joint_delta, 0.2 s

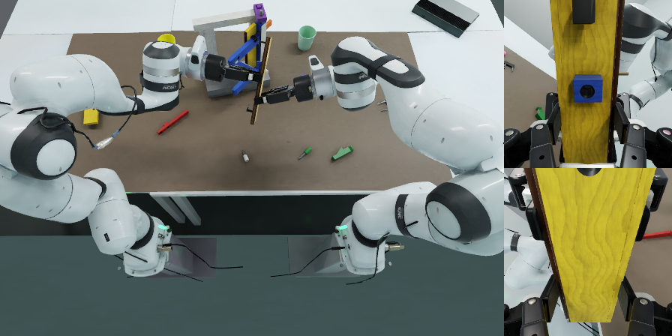R joints 15 -27 9 -149 90 112 -74, 327 -19 293, -7 96 -27, 72 -13 -68, 57. L joints -69 -14 38 -134 -89 108 82, 371 -25 340, -22 -97 -4, -72 13 68, 57. Camera -226 3 1034, 40 0 -92, -1 -100 0

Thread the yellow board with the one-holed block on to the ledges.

R501500500500501501500514 L501498500498502500500460
